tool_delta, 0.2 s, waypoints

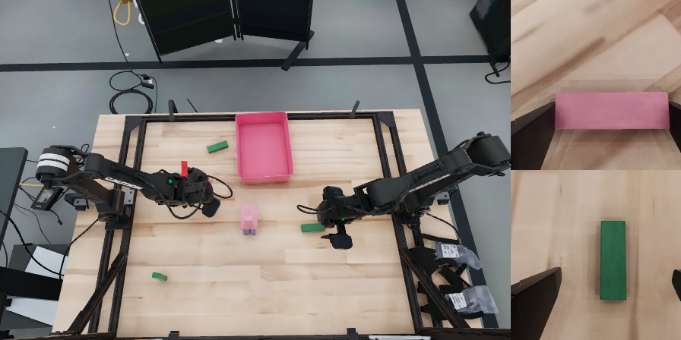R 195 984 274, -47 88 -3, -6 0 100, 79. L -188 1019 386, 26 88 39, 83 0 -56, 73. Camera 1036, -1 91 42, 100 1 0

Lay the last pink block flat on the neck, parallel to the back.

R500500500500500500501 L511501480500500500491
